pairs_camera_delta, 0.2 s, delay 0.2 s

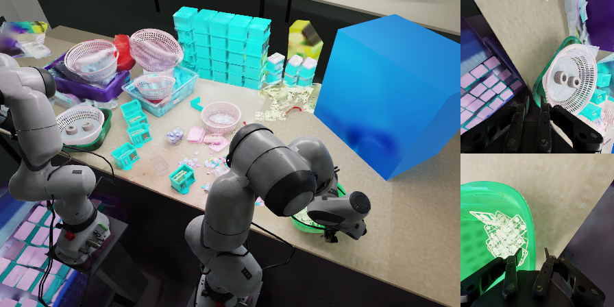R 374 307 1119, -3 47 88, 7 88 -47, 55. L -967 -88 1377, 33 39 86, 70 -71 5, 29. Camera 1117, 0 -65 -76

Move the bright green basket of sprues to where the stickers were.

R: position x=+6 y=-1 z=+5 rotation rx=-0.1 ry=+0.1 rz=-0.8 grip=-1 | L: position x=-17 y=-19 z=-51 rotation rx=-0.5 ry=-0.1 rz=+0.0 grip=+40
